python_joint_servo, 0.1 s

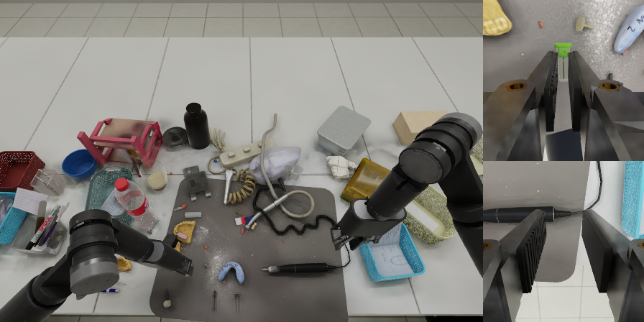R joints -42 57 60 -102 56 125 39, 451 -353 144, 0 -1 -100, 0 -100 1, 27. L joints -114 -104 145 -101 -20 111 -55, 412 26 63, 3 -25 -97, -19 -95 24, 8. Camera 254 -114 771, 57 0 -82, 0 -100 0
right.servo_j([-0.731, 0.992, 1.044, -1.772, 0.979, 2.175, 0.676])
right.gripper.move(0.027)
left.servo_j([-1.985, -1.809, 2.527, -1.756, -0.349, 1.931, -0.963])
left.gripper.move(0.008)

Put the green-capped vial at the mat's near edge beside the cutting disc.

right.gripper.move(0.030)
left.servo_j([-1.953, -1.882, 2.601, -1.712, -0.325, 1.871, -1.076])
left.gripper.move(0.003)
